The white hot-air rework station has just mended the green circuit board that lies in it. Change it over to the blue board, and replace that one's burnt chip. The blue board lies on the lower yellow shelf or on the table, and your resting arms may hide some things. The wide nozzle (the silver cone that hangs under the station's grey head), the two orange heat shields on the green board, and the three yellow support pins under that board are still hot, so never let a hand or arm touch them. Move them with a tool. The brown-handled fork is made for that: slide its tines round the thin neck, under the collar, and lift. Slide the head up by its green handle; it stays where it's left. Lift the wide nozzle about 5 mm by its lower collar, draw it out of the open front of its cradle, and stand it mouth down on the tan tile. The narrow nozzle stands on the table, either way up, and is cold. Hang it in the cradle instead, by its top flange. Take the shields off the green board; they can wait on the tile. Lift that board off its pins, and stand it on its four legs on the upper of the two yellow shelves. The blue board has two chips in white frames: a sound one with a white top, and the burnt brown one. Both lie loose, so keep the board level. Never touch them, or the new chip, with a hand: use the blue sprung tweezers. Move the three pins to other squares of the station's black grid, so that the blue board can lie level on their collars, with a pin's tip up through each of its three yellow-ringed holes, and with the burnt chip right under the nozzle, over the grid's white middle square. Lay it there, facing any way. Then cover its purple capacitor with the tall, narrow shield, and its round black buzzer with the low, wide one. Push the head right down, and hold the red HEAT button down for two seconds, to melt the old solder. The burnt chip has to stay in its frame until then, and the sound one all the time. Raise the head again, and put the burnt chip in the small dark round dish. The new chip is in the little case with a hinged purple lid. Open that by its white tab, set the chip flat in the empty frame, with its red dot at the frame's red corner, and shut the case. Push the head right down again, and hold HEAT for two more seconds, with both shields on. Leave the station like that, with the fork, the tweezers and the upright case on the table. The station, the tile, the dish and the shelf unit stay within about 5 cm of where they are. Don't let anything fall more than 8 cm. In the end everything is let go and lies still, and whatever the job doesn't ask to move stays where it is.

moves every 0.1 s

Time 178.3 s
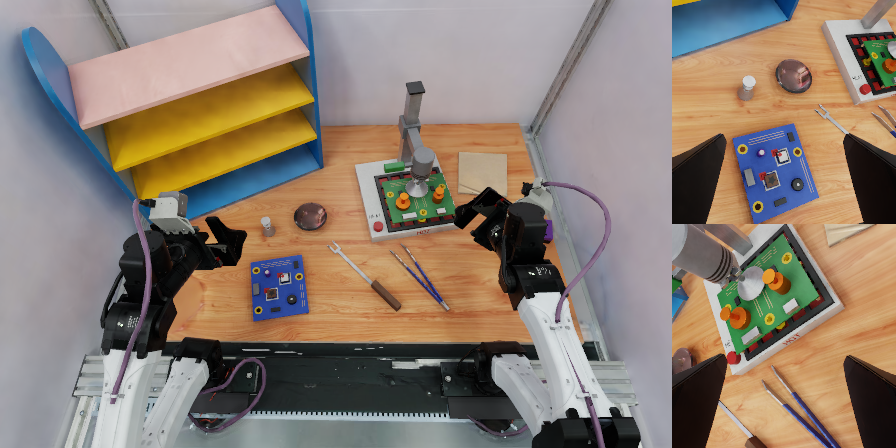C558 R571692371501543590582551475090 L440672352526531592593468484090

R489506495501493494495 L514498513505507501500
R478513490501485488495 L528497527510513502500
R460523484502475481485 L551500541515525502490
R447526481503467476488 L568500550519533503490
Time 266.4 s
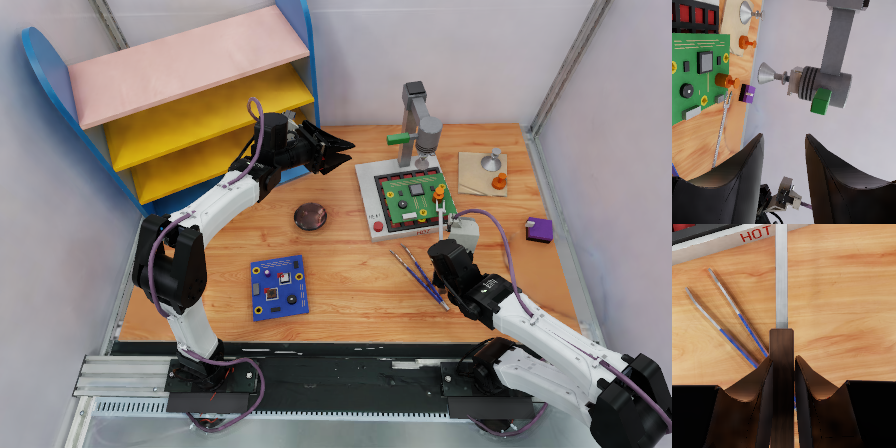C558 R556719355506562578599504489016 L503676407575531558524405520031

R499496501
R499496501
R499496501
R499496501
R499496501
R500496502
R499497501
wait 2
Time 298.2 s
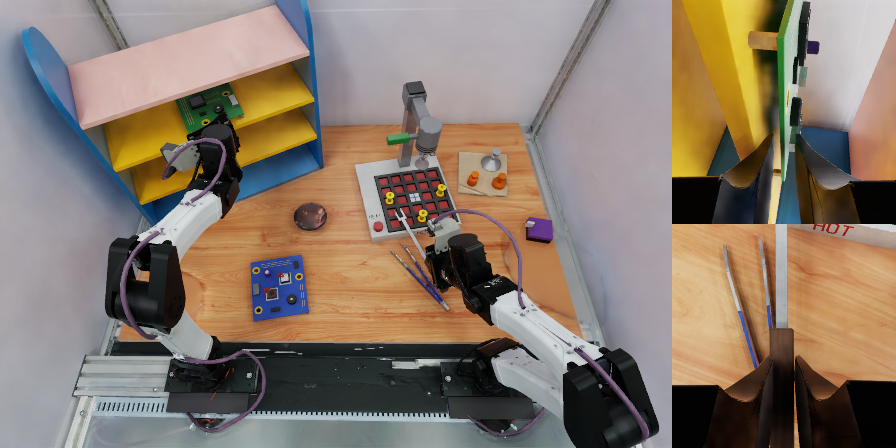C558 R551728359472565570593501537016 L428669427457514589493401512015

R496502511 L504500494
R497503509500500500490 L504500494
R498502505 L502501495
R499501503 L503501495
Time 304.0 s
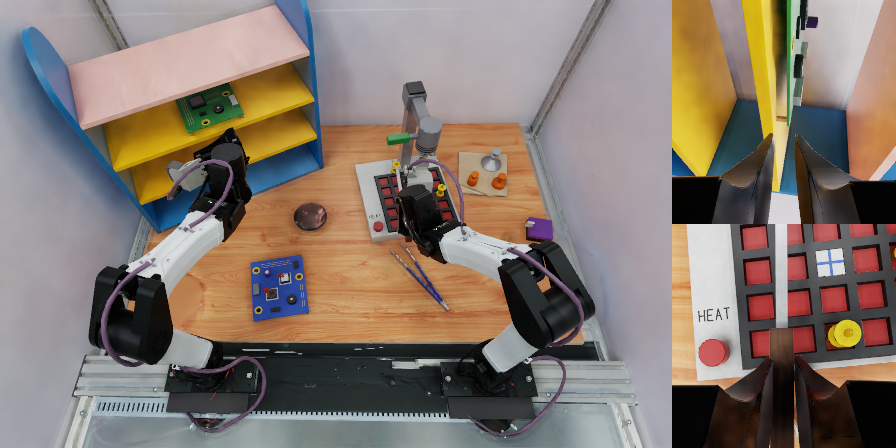C558 R538722391493559580600503506016 L435668414457514589493401513015

R502505494497503500490
R501504495498502500490
R501504495
R501504495
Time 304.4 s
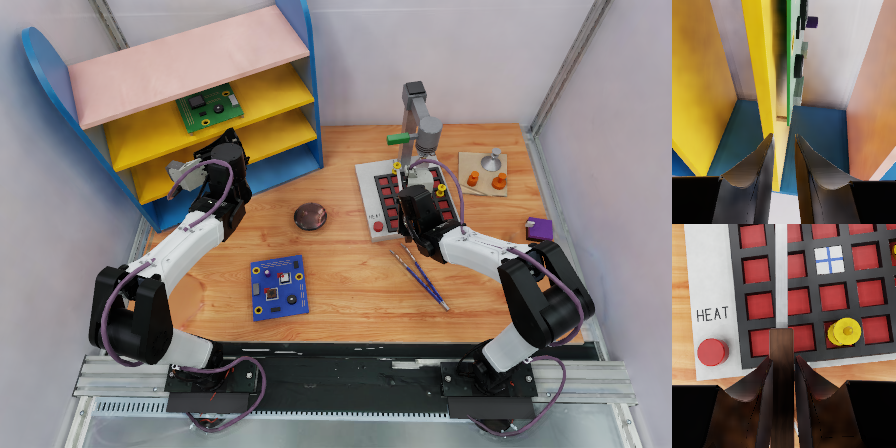C558 R538722391494559580600504505016 L435668414457514589494401513015

R501504495
R501503496
R501502496
R501501498
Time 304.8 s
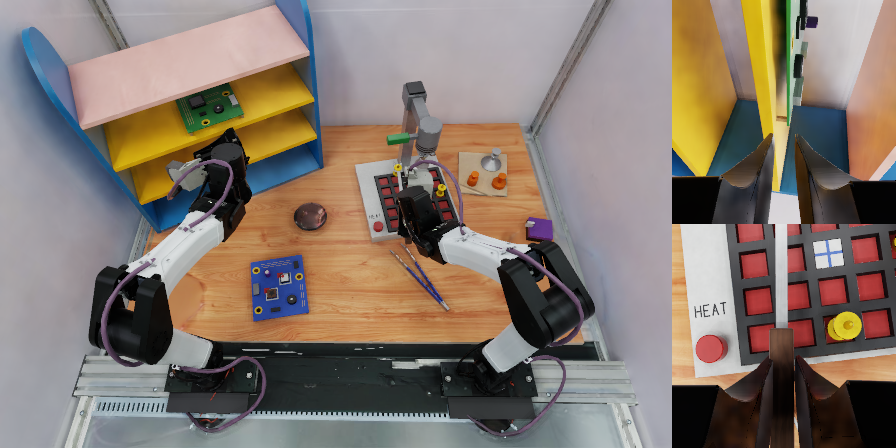C558 R538723390495561579600504504016 L435668414457514589494401513015

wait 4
R500503499499500499490
R499506499
R499506499
R499505499
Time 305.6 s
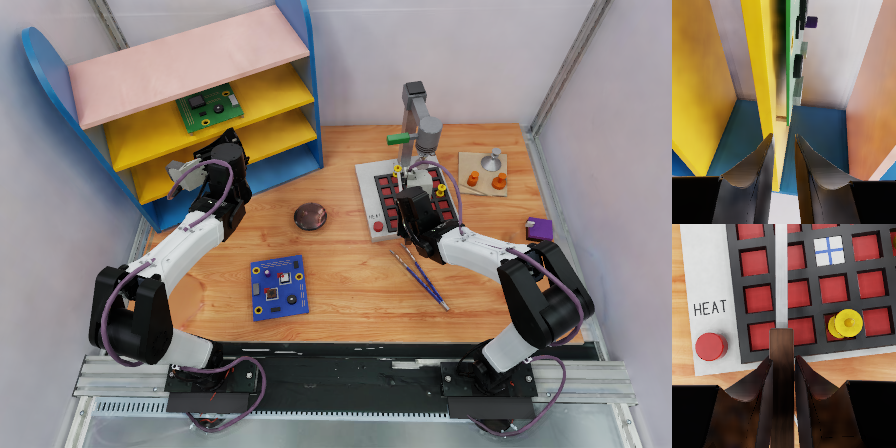C558 R538723389495561579600503504016 L435668414457514589494401513015

R500505500
R501505500
R501505500
R501505500
R500505500
R501503500
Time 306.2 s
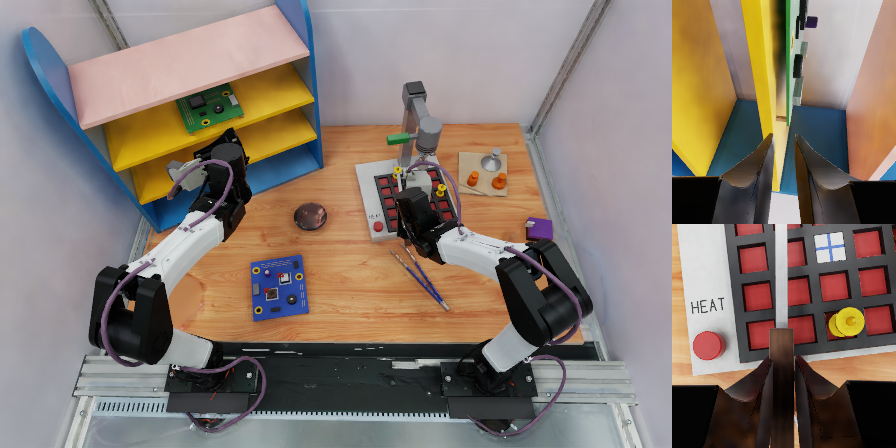C558 R538724389495562579600502504016 L435668414457514589494401513015

hold
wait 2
R501503500499500499490
R501506499
R501510499497500498490
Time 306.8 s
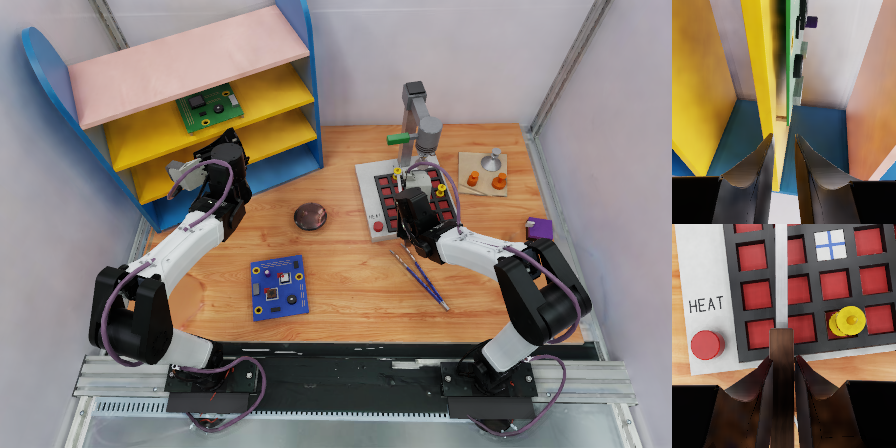C558 R538725389496562578600502504016 L435668414457514589494401513015

R501513499497500498490
R501512499497500498490
R501510499497500498490
R501505499
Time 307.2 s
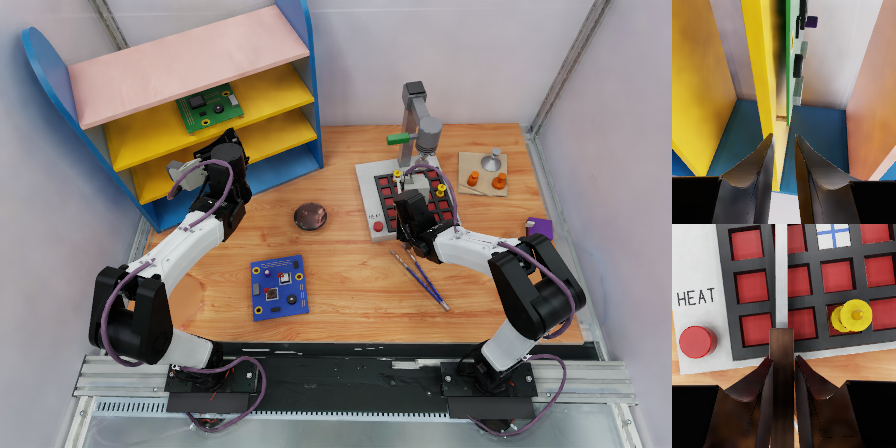C558 R538729389497565576600500504016 L435668414457514589494401513015

R501502500
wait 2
R501501498
R501501496
R501501496
R501501496
R501501496
R501501496
R501501496
R501501496
R501501496
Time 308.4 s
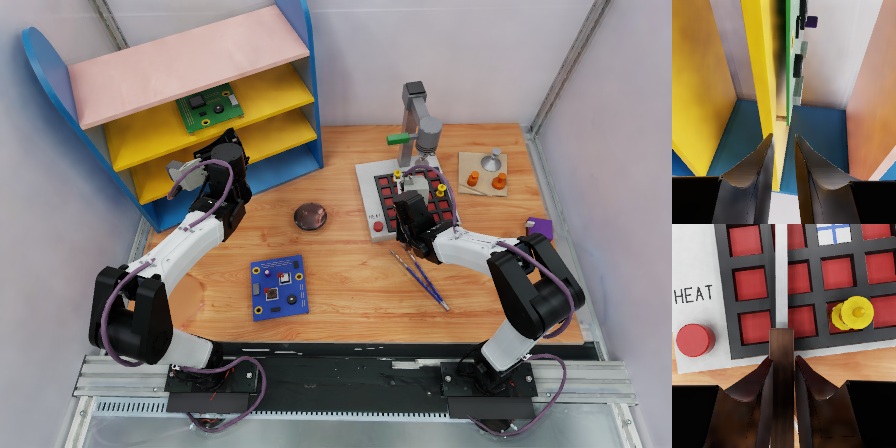C558 R538729388497565576600500504016 L435668414457514589494401513015

R501500497
hold
R501498499
hold
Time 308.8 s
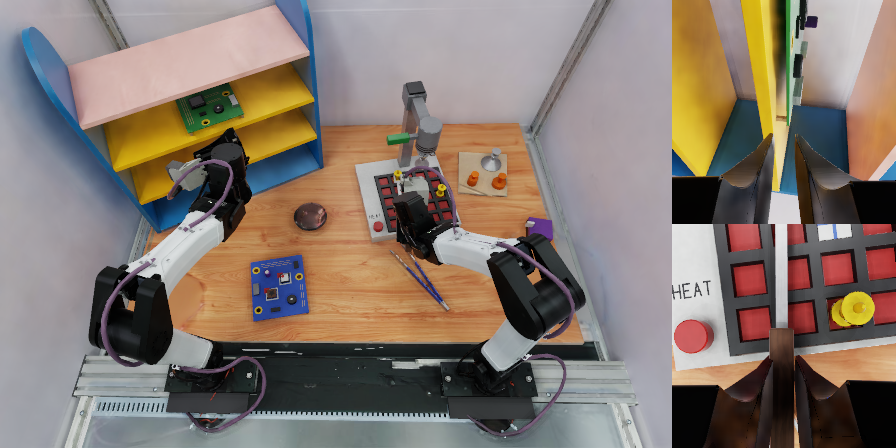C558 R538730388497566575600499504016 L435668414457514589494401513015

hold
hold
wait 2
R500501498
R500501496
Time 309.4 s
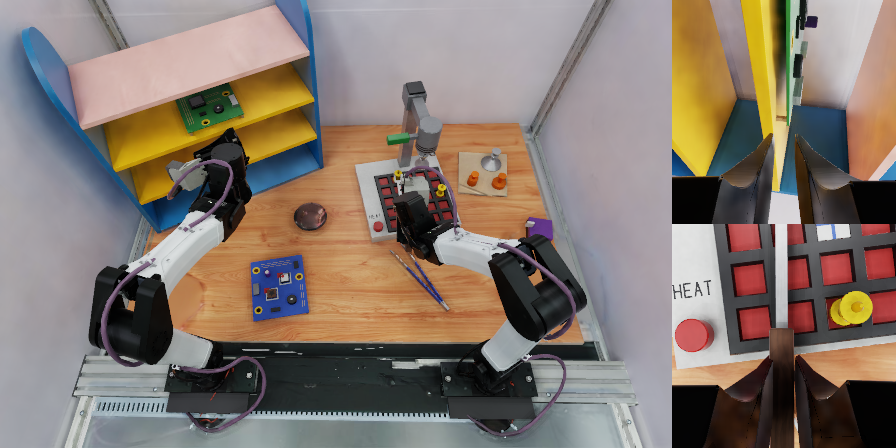C558 R538729387497566575600500504016 L435668414457514589494401513015

R500501496
R500500498
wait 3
R500500495
R501500490501501500490
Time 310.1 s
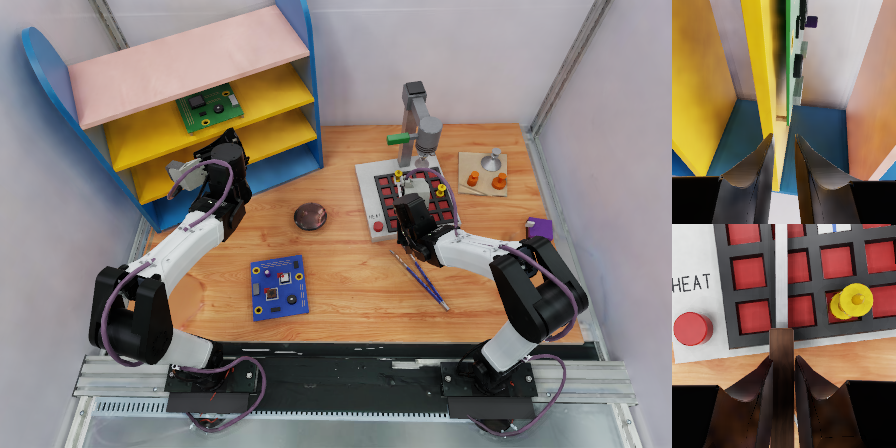C558 R538730386497566575600500504016 L435668414457514589494401513015

R503500484500501500490
R504500481500502500490
R504494475499501499490
R504491469497500498490
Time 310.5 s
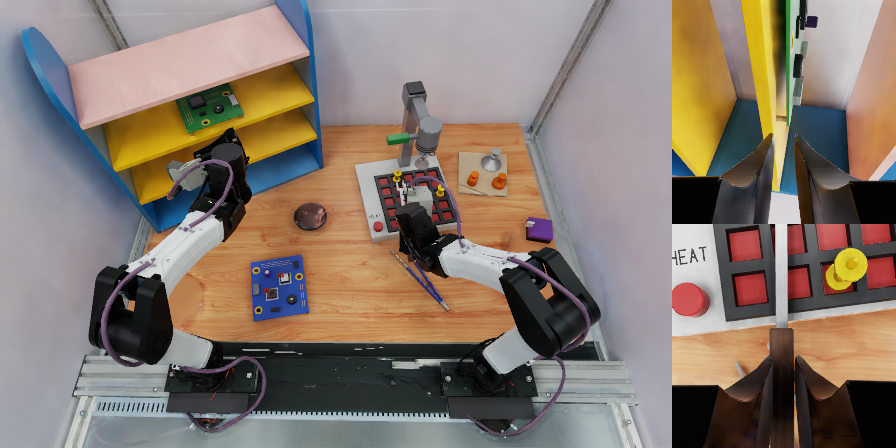C558 R539729379498566575600499504016 L435668414457514589494401513015

R508486470497498498490
R513484475496496498490
R521483478496494498490
R525483480495491497490
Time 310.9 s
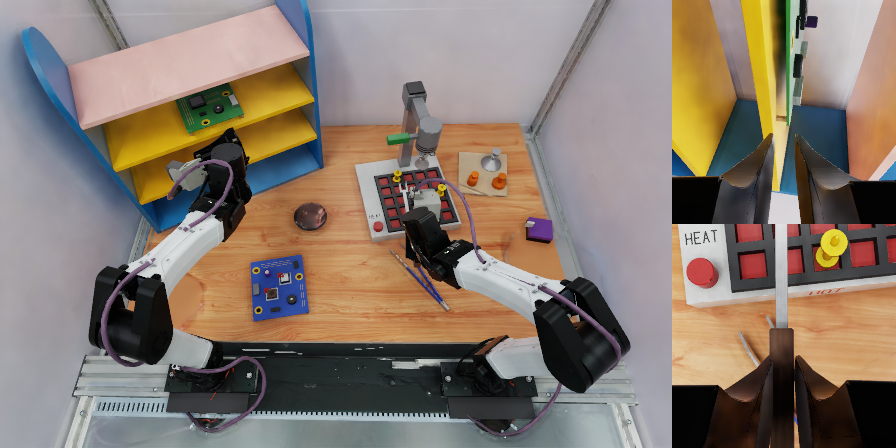C558 R542720372495565576600501506016 L435668414457514589494401513015

R529487480496489497490
R531491481496487498490
R530501480496486498490
R528507481497485498490
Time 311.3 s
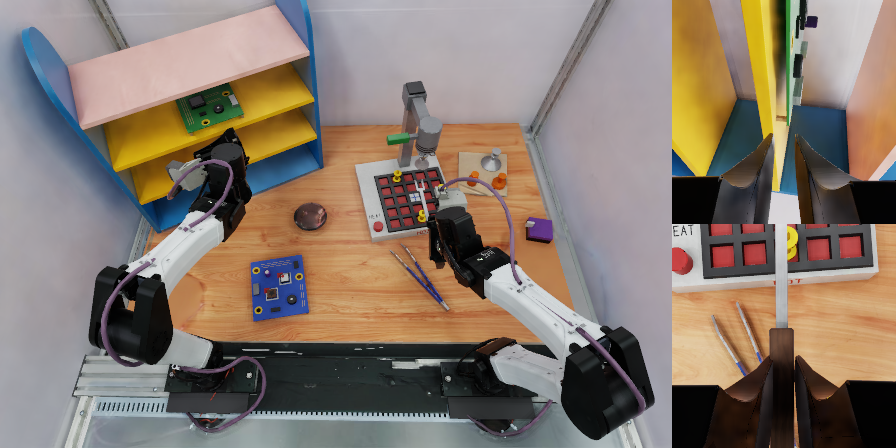C558 R553714368492563577599501510016 L435668414457514589494401513015

R524513482497484498490
R521516483497484498490
R520516485498483498490
R518515485498483499490
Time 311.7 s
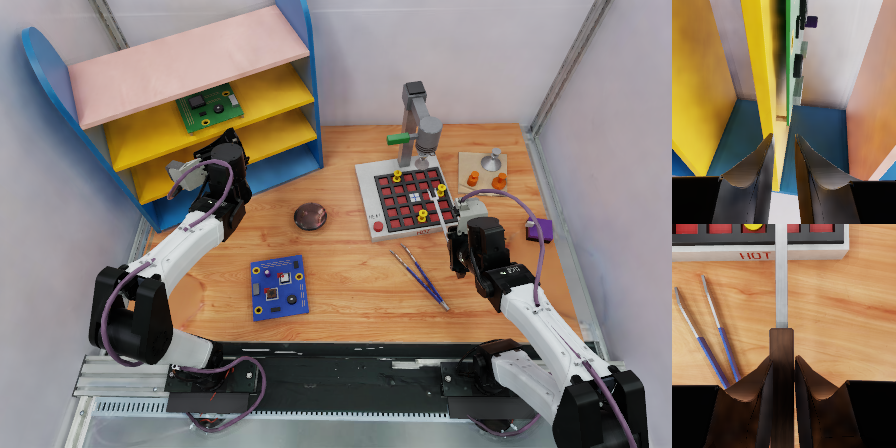C558 R564718363488564576599500516016 L435668414457514589494401513015

R518514485499482499490
R517513485499481499490
R519513485500480499490
R520514484500480500490
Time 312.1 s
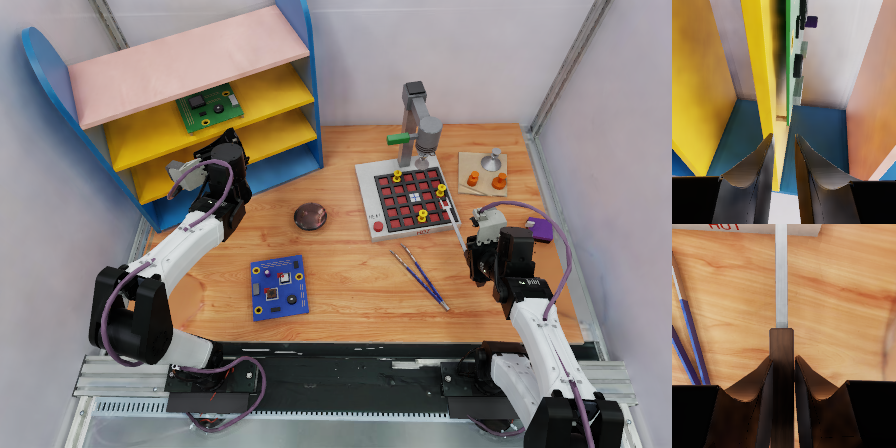C558 R575721359485564575598498521016 L435668414457514589494401513015

R522517485500481501490
R521519485499482502490
R521512499501486501490
R522503512504489500490
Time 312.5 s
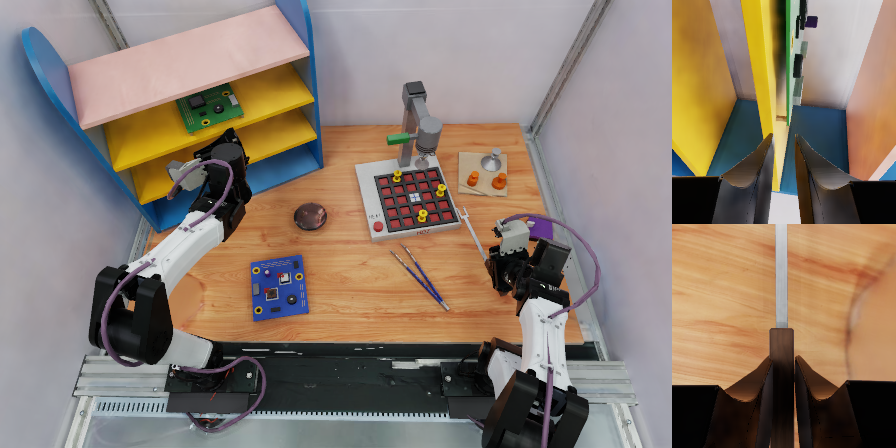C558 R587726355484566573597497524016 L435668414457514589494401513015

R506504524503492502490
R495501534504494502490
R488494534506493501490
R487491527505494501490
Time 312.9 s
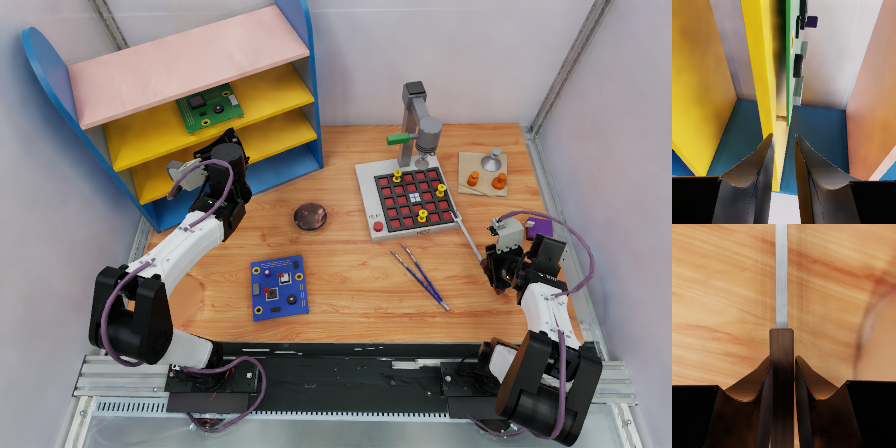C558 R585731358478568570595500530016 L435668414457514589494401513015

R494489519505497501490
R497488515504498501490
R500488514504498501490
R500489513504498501490
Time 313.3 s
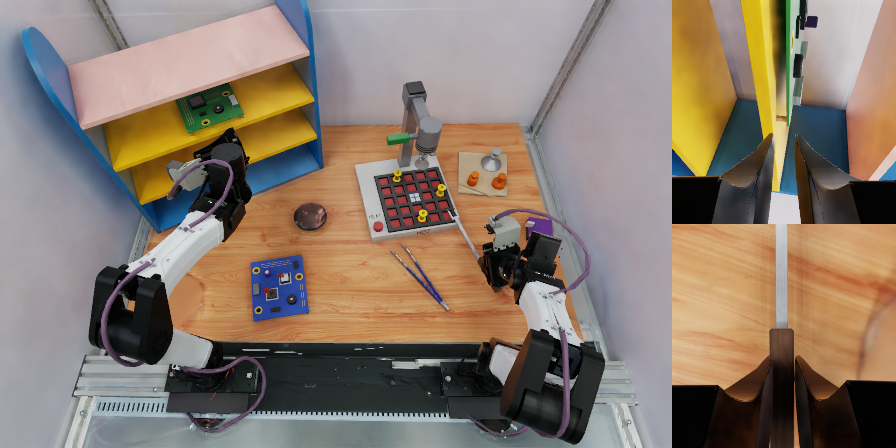C558 R584731359478568570595500530016 L435668414457514589494401513015

R500488514504498502490
R500488514504498502490
R499489512504497502490
R498493508503497502490
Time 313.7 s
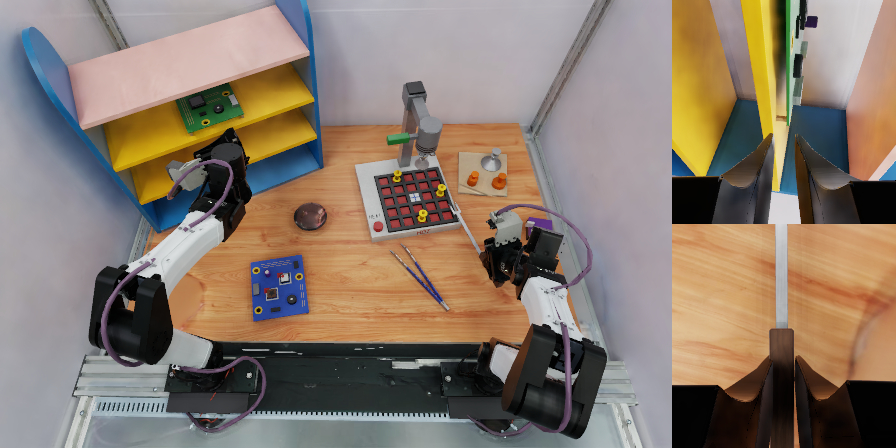C558 R585729362478567571595499530016 L435668414457514589494401513015

R496496503502497502490
R497499501
hold
hold
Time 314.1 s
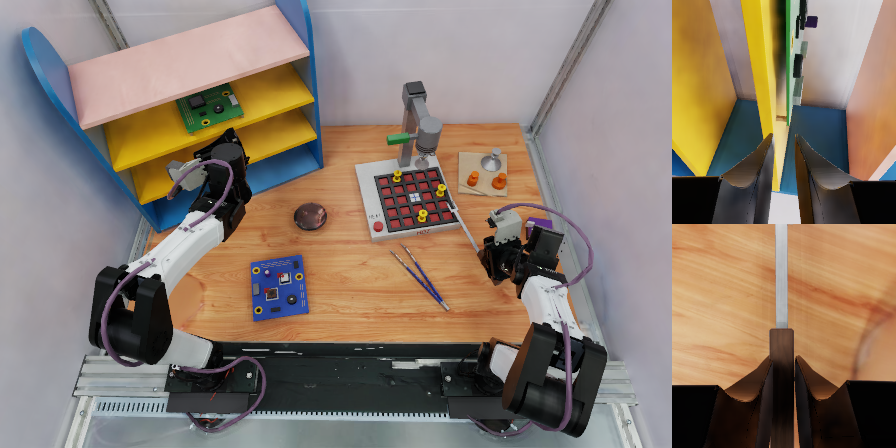C558 R584728363475565572595501532016 L435668414457514589494401513015

hold
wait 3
R501501505500501499490
R501502509499502498490
R500502511499502498490
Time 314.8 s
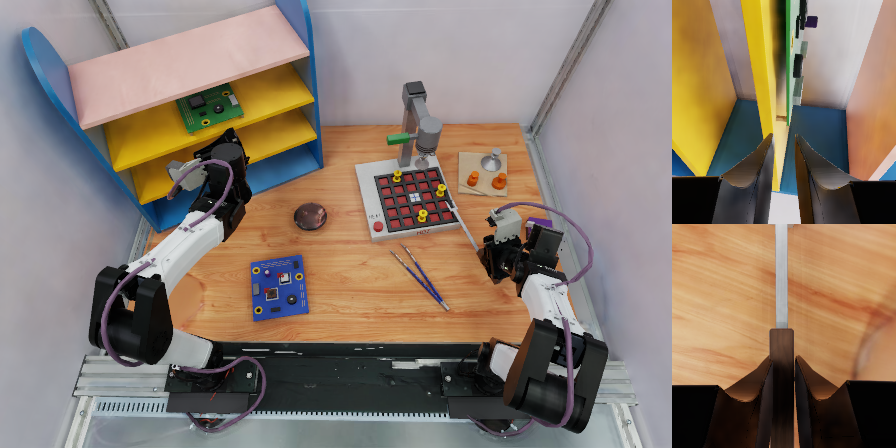C558 R584728364475565571594501533016 L435668414457514589494401513015

R498503510498502498490
R500502506499502498490
R502502503499503499490
R503501501499504499490
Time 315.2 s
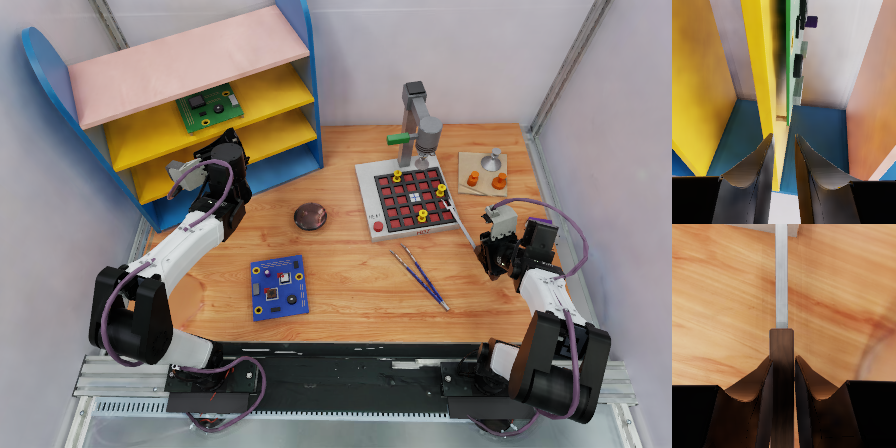C558 R583729366474566571594500534016 L435668414457514589494401513015

R503501501499504499490
R503501500499503499490
R503501500499503499490
R502501500499503499490
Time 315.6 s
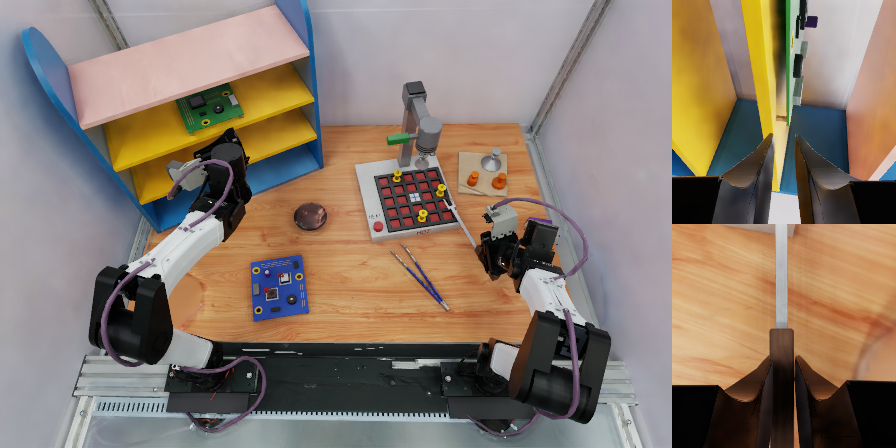C558 R583729366475566571595500533016 L435668414457514589494401513015

hold
hold
hold
hold
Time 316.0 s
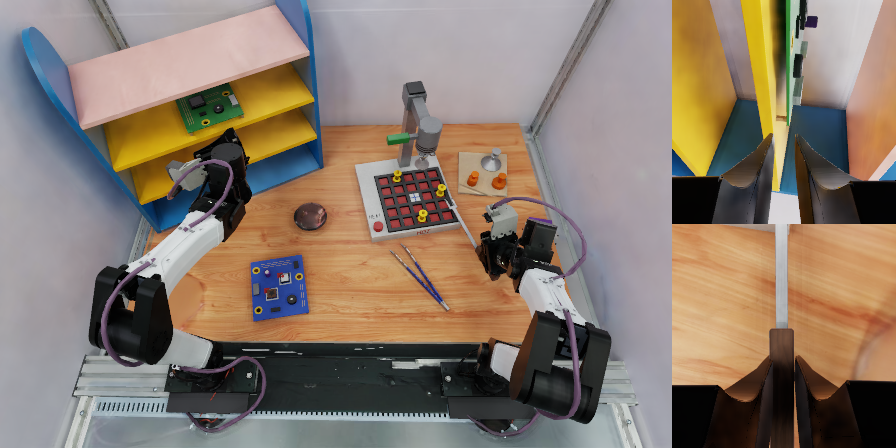C558 R584729366477567571595500531016 L435668414457514589494401513015

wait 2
R497500503
R495500506499499500490
R495501505
R498501504
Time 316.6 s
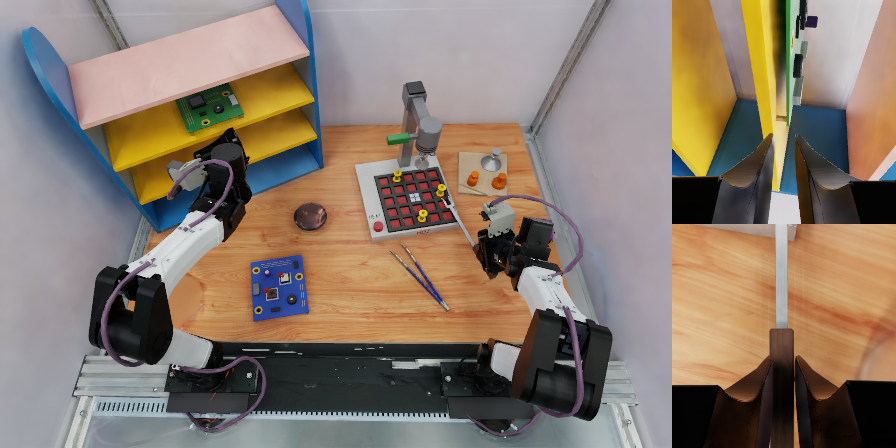C558 R582729367476567570595500532016 L435668414457514589494401513015

hold
hold
hold
R500500506
R499500511500502500490
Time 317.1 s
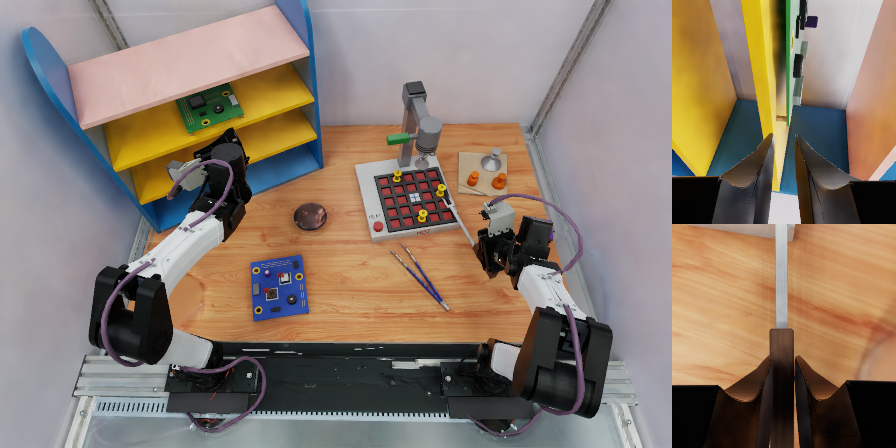C558 R582729368477568570595500531016 L435668414457514589494401513015

R497500515
R496499516
R496499516
R497498517
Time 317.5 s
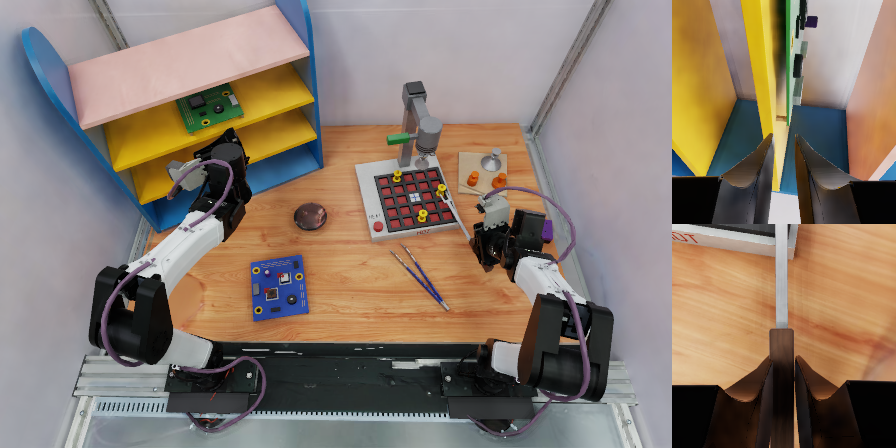C558 R581729372477568570595500531016 L435668414457514589494401513015

R496499517
R496499516500500500490
R497499514
R498499511
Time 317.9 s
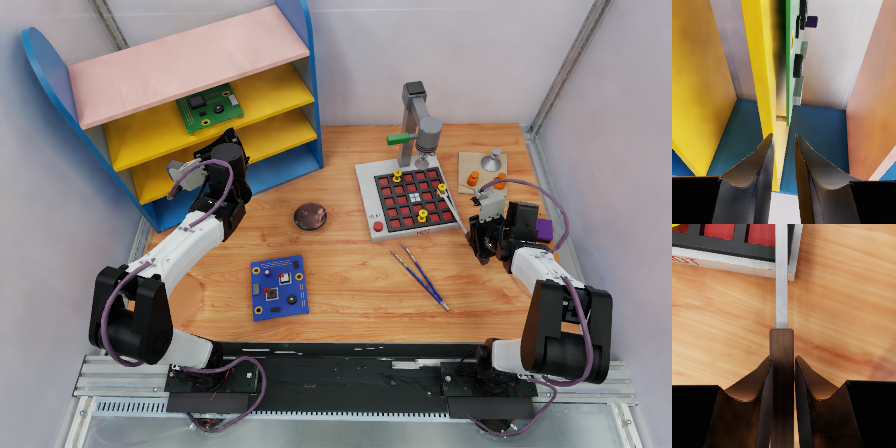C558 R579729377477568570595500531016 L435668414457514589494401513015

R499499507
R499500503
hold
hold
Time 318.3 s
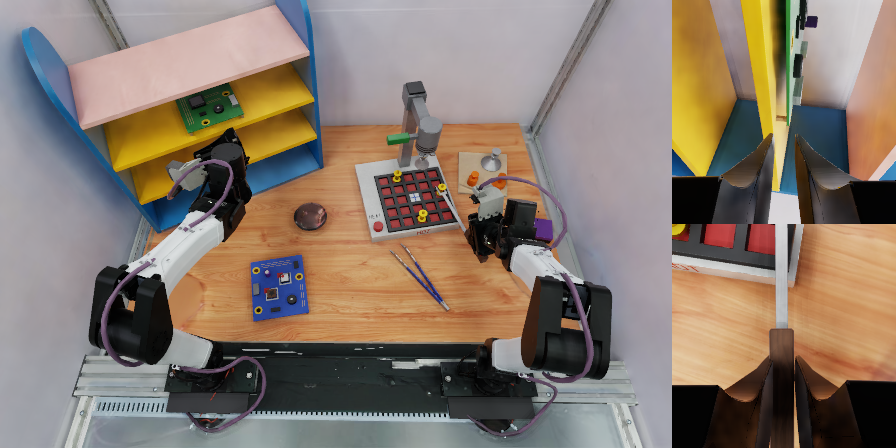C558 R579729378477568570595500531016 L435668414457514589494401513015

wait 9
R500501501
R499501503
R499500503
R499499503
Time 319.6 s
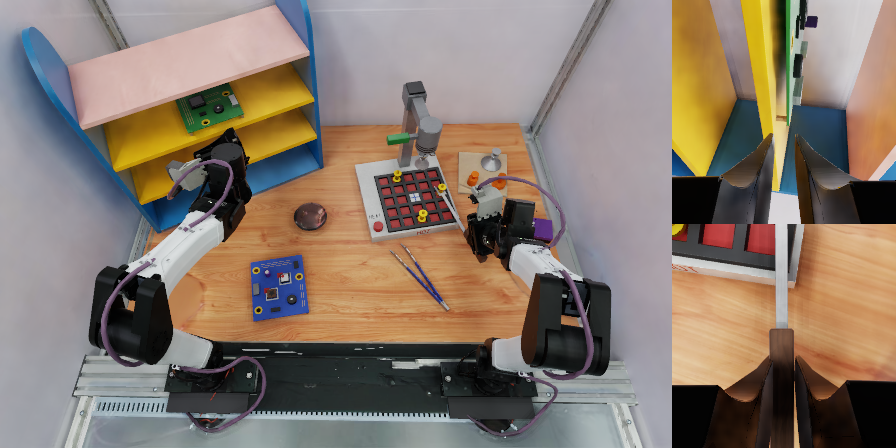C558 R578730378477568569595500531016 L435668414457514589494401513015

R500497502
R500497502
R500497502
R500497502
R500497502
R500497502
R500497502
R500498501
R500498501
R500498501
R500498501
R500498501
hold
R500498501
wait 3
R501494502502500500490
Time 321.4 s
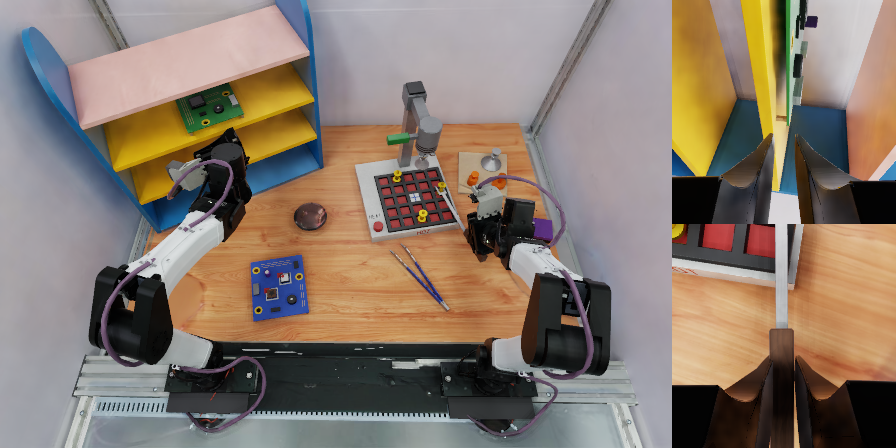C558 R578730379477568569595500531016 L435668414457514589494401513015

R501489503504500499490
R501486503505500499490
R501485502506500499490
R500488499504500499490
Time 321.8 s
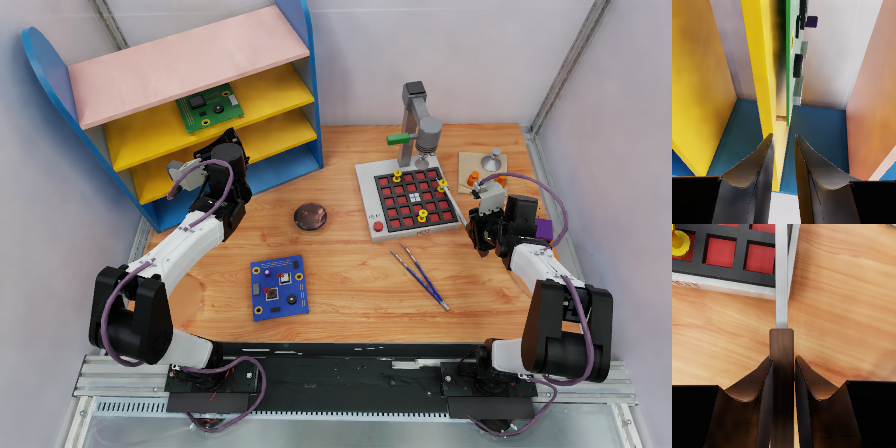C558 R579725381478564573595498531016 L435668414457514589494401513015

R500490499504500499490
R500489498504500499490
R500486498505500499490
R500490498503500499490
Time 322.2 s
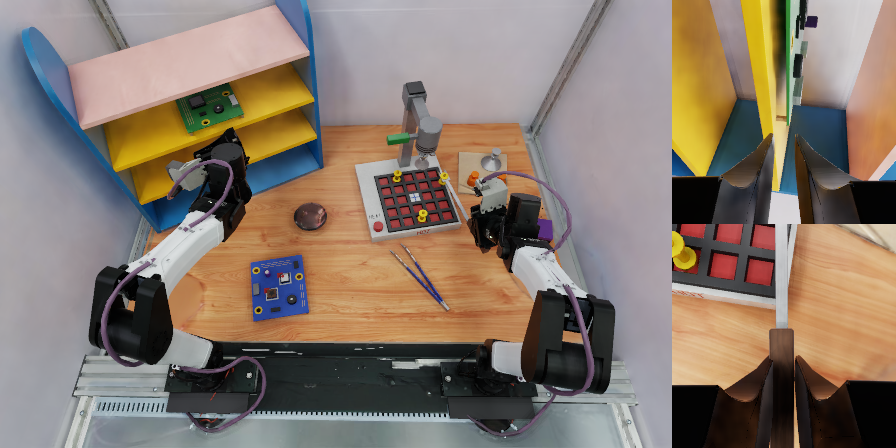C558 R579720381479560577595495531016 L435668414457514589494401513015

R500496497
R500502497
R500505496
R500505496
R500505496
R500505496
R500505496
R500505496
R500505496
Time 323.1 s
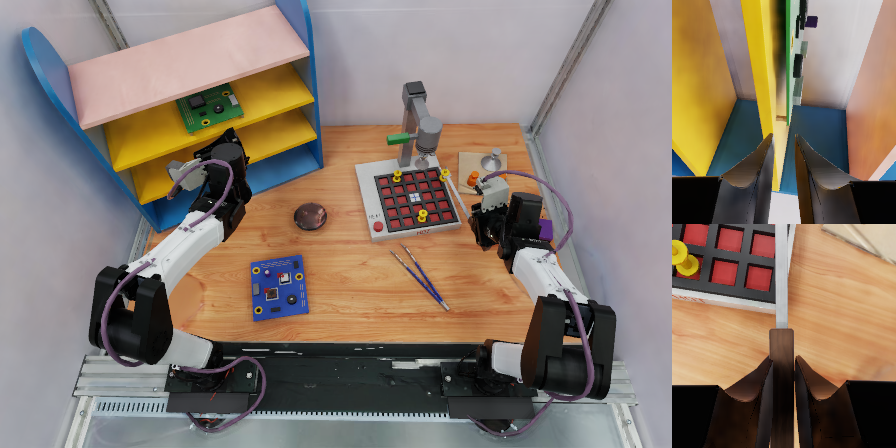C558 R579719382479559578595494530016 L435668414457514589494401513015

R500505496
R500504497
R500504497
R500503498
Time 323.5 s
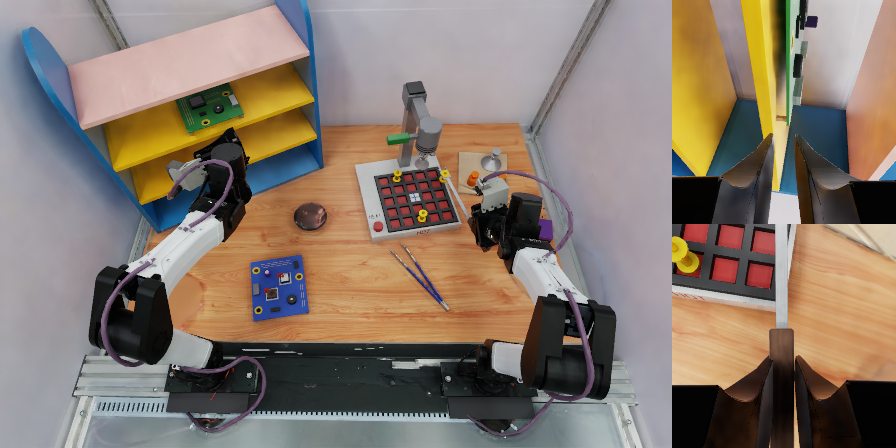C558 R579719381479560577595494531016 L435668414457514589494401513015

R500503498
R500503498
R500503498
R500503498
R500503498
R500502498
R500502499
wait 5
R495508488498505502490
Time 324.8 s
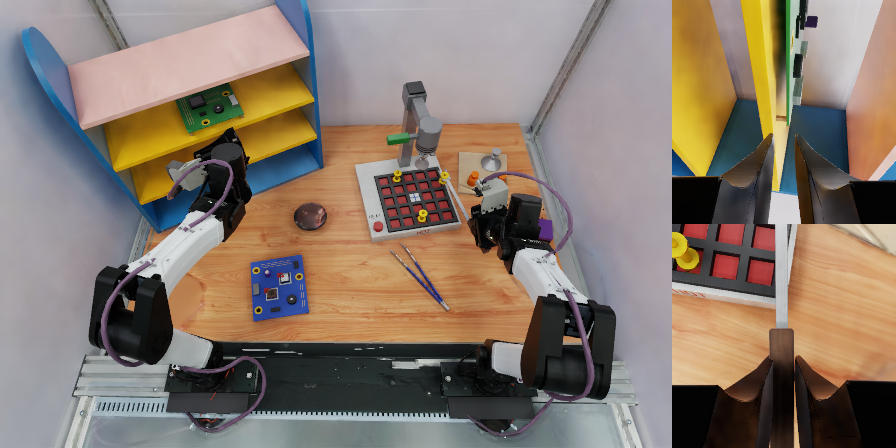C558 R579720380479561577595495530016 L435668414457514589494401513015

R491516477496511503490
R483517468495514504490
R478509468498515504490
R478498476501514504490
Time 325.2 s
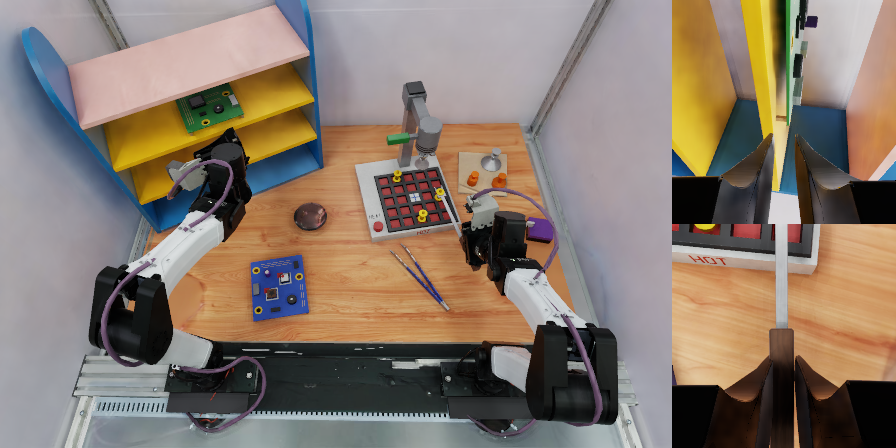C558 R572725370483563576597497524016 L435668414457514589494401513015

R479495479503514505490
R483492487503511505490
R485492493503509504490
R493498497500507502490
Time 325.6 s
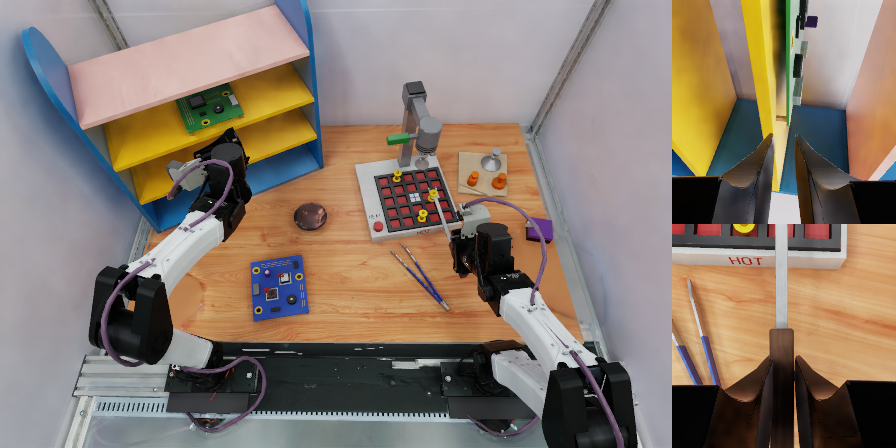C558 R565723366485559579598500519016 L435668414457514589494401513015

R497506499497504501490
R501507499497504500490
R502507500497503500490
R502504500498503500490
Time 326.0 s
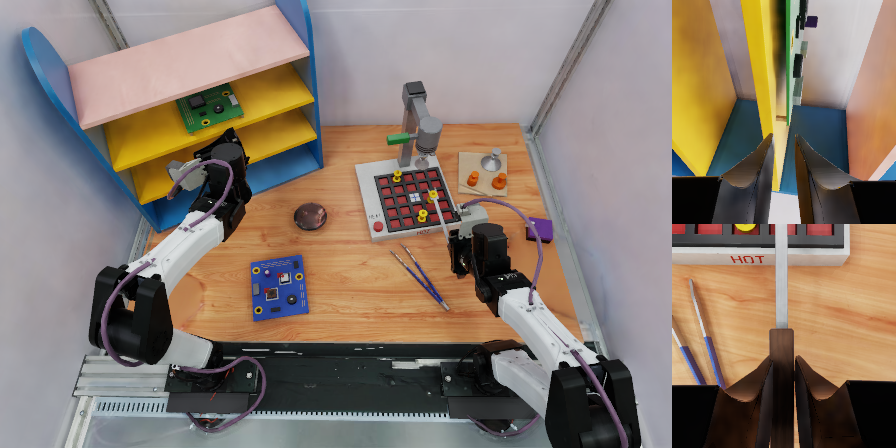C558 R564723366486560579598500517016 L435668414457514589494401513015

R501504500
R501503500
R501504500
R500503500
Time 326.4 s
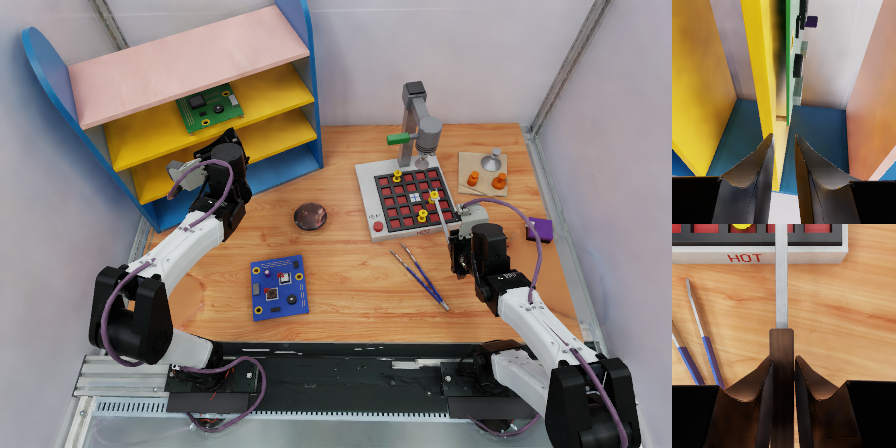C558 R565724366487561578599500516016 L435668414457514589494401513015

hold
hold
hold
hold
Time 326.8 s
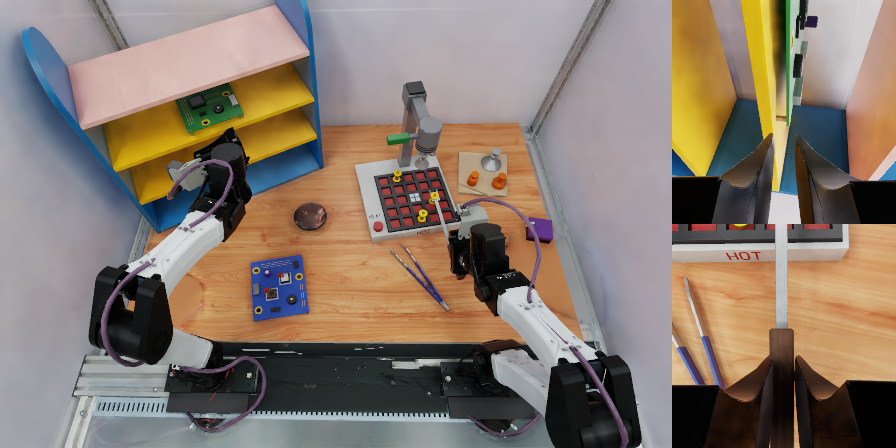C558 R565724366488561578599500515016 L435668414457514589494401513015

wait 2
R499501500499499500490
R499504500498499500490
R499504500
R499502500
hold
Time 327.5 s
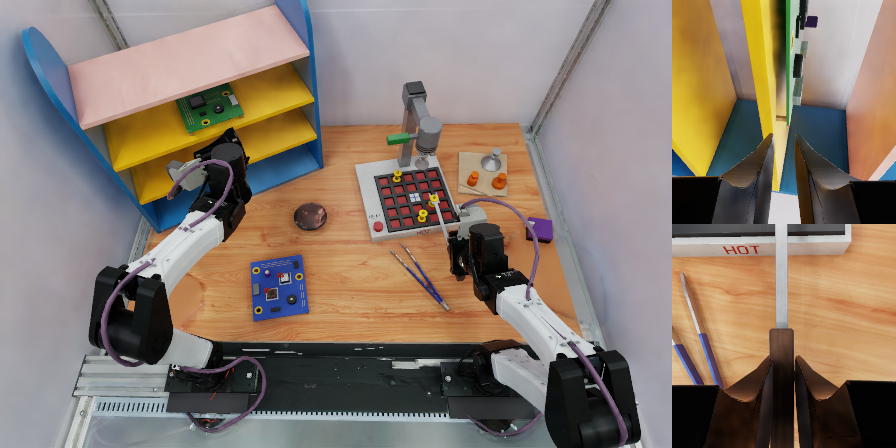C558 R565726365488563577599500515016 L435668414457514589494401513015

R499498501
R499498501
R499498501
R499498501
R499498501
R499498501
R500498501
R500498501
R500498501
R500498501
R499499500
hold
hold
hold
hold
hold
R499500500
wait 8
R500508498496500499490
R501515497493500499490
R501515497493500499490
R501512497495500499490
